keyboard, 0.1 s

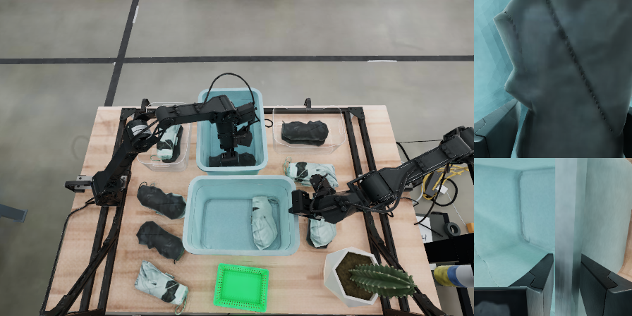R 155 760 173, -68 73 3, 73 68 -2, 16. L -32 883 386, 13 90 -43, 6 -44 -90, 62. Camera 934, -1 91 41, 100 1 0

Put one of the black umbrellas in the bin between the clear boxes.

R> x16 L> f1 s1 x41
